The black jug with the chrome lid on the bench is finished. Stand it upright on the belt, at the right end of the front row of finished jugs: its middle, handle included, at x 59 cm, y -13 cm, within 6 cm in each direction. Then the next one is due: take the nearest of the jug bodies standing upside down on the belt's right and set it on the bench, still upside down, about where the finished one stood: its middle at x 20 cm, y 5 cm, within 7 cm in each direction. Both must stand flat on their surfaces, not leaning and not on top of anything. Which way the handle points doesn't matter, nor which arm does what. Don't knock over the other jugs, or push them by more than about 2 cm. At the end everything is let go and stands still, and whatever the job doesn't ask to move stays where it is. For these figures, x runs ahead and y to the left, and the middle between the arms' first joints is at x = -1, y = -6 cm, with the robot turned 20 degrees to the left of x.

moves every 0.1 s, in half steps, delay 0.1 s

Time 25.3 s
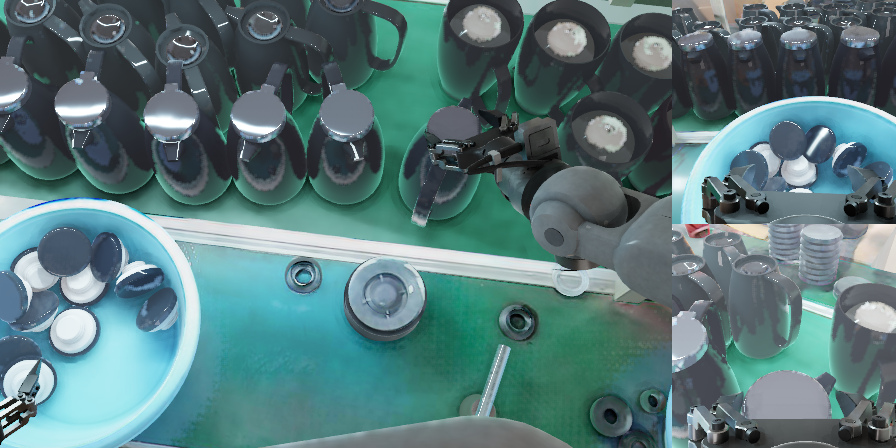C570 R543721369468563571592502539088e626629263 L400720285507557582599503490089e419676141

R504424496
R510428499504500502460
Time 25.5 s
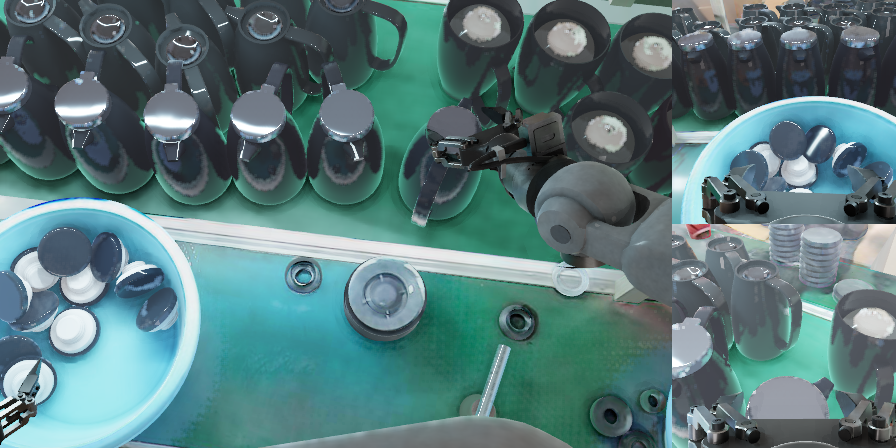C570 R544714367468564570592502540088e628628259 L400720285507557582599503490089e419676141

R514440499504500502460
R512468499502502500460
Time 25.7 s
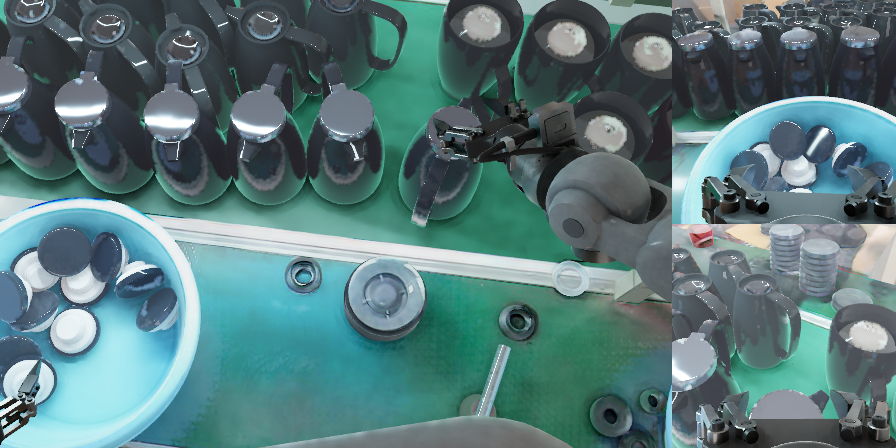C570 R545708367468563571592502540059e629629255 L400720285507557582599503490089e419676141

R504484502502502500467
R500496500500500500479
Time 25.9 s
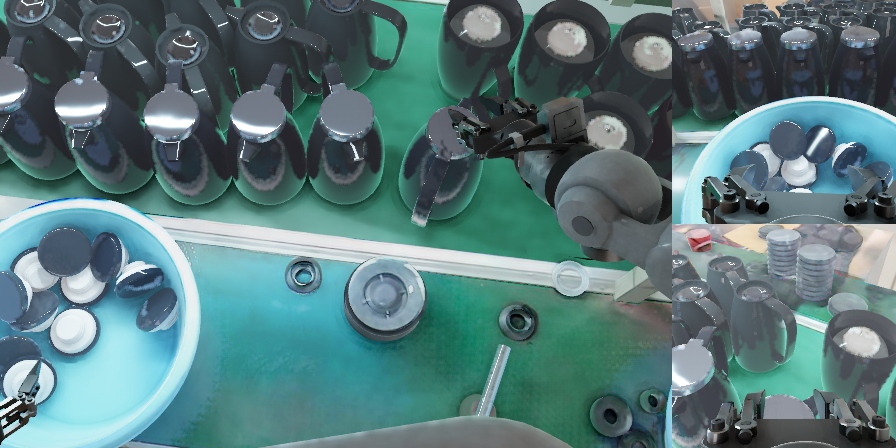C570 R545707367468563571592502539043e630629254 L400720285507557582599503490089e419676141

R500496500500500500489
hold
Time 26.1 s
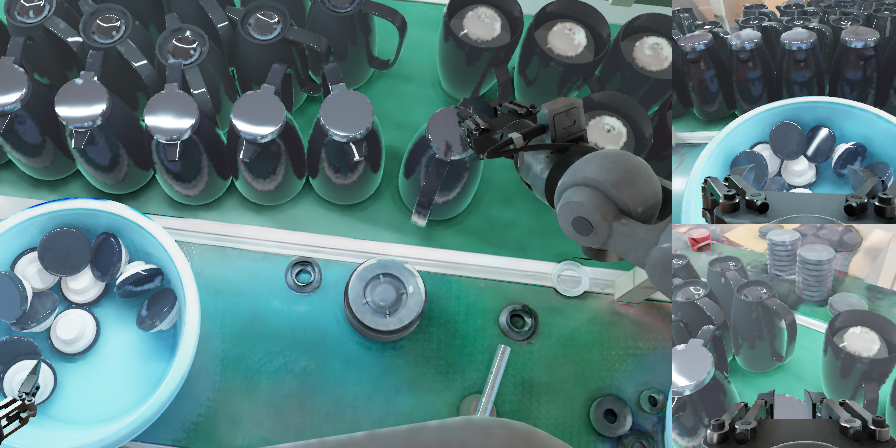C570 R545706367468563571592502539028e630629254 L400720285507557582599503490089e419676141

hold
hold
